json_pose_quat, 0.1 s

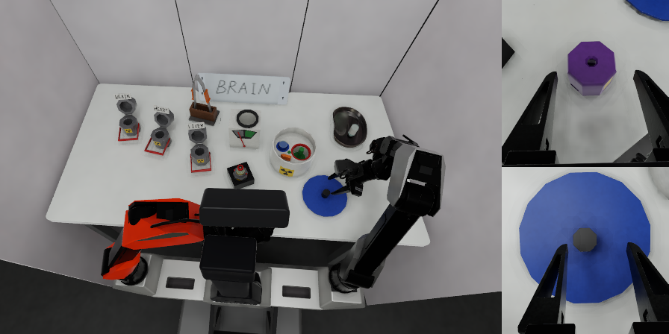R 270 -305 69, -3 61 -79, 100 8 1, 47. L 178 -79 57, 69 -50 -52, -59 -81 0, 65. Camera -125 -22 899, 48 0 -88, 3 -100 2
{"right": {"position": [0.270, -0.305, 0.069], "rotation": [0.231, -0.642, -0.696, -0.224], "gripper": 0.047}, "left": {"position": [0.178, -0.079, 0.057], "rotation": [0.151, 0.828, -0.271, 0.467], "gripper": 0.065}}

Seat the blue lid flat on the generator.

{"right": {"position": [0.259, -0.309, 0.063], "rotation": [0.235, -0.644, -0.695, -0.217], "gripper": 0.048}, "left": {"position": [0.177, -0.079, 0.057], "gripper": 0.066}}
